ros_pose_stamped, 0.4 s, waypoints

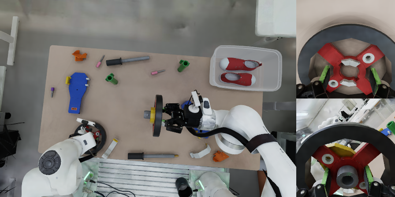R 412 -28 210, 1 100 0, 71 0 -70, 58. L 252 306 10, 0 0 -100, -23 -97 0, 69. Camera 448 11 819, 5 0 -100, 8 -100 0
right_pose: {position: {x: 0.4117, y: -0.0284, z: 0.2100}, orientation: {x: -0.652, y: -0.270, z: -0.276, w: 0.653}}
right_gripper: {position: 0.0585}
left_pose: {position: {x: 0.2524, y: 0.3062, z: 0.0104}, orientation: {x: 0.993, y: -0.116, z: 0.000, w: 0.002}}
left_gripper: {position: 0.0688}

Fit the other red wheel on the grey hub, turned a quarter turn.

right_pose: {position: {x: 0.4116, y: -0.0284, z: 0.2100}, orientation: {x: -0.652, y: -0.270, z: -0.276, w: 0.653}}
right_gripper: {position: 0.0183}
left_pose: {position: {x: 0.2534, y: 0.3068, z: 0.0124}, orientation: {x: 0.993, y: -0.115, z: 0.002, w: 0.001}}
left_gripper: {position: 0.0180}
